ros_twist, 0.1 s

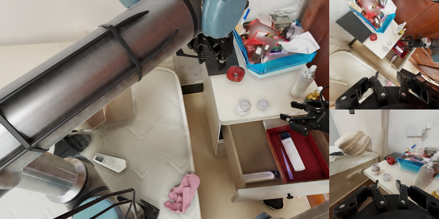R 521 -166 69, 39 78 -48, 90 -44 0, 60. L 458 91 316, -10 -22 -97, -41 -88 25, 61. Camera 66 5 752, 43 31 -85, 35 -92 -16

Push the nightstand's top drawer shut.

right_twist: {linear: {x: -0.222, y: -0.195, z: -0.084}, angular: {x: -0.66, y: 0.42, z: -0.34}}
right_gripper: {position: 0.060}
left_twist: {linear: {x: 0.000, y: 0.000, z: 0.000}, angular: {x: 0.00, y: 0.00, z: 0.00}}
left_gripper: {position: 0.062}
